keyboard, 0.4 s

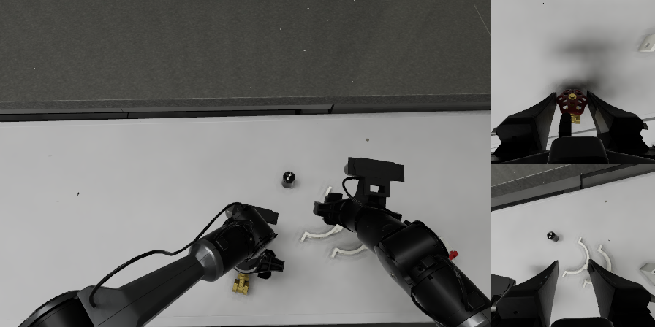R 171 578 173, -9 87 48, 98 15 -9, 46. L -10 697 83, -1 100 0, 97 1 -24, 53. Camera 726, -2 91 41, 100 2 0

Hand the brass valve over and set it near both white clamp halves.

R> a11 f1 w13 i6 q10 l4 L> d5 r36 w14 i2 q5 l2 x40
